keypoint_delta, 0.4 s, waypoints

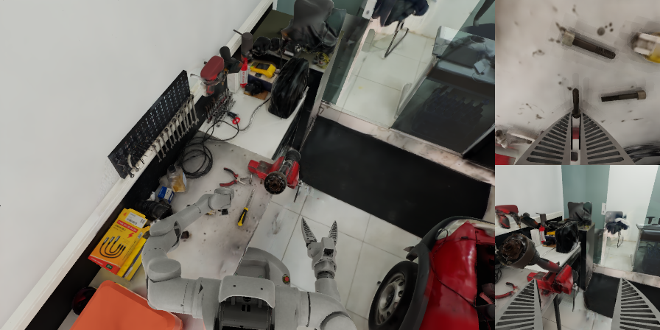R 314 1173 422, 10 35 93, 99 -1 -10, 119. L -92 1539 719, -3 86 50, -100 1 -7, 11. Camera 1562, 2 86 50, 100 -2 0

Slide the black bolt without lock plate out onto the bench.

R500500500504500500496500500 L498501501483499498518499501
